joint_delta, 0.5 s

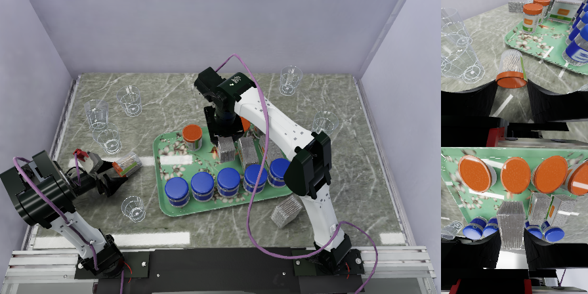R joints 42 126 129 -80 6 29, 329 -11 154, 24 7 -97, 22 -97 -1, 45. L joints 37 100 33 -11 79 78, 286 329 35, 64 -75 -19, -76 -65 1, 66. Camera -180 23 962, 51 -2 -86, -2 -100 2

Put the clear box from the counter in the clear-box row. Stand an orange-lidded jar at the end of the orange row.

R497467389572514513455 L500500500500500500459
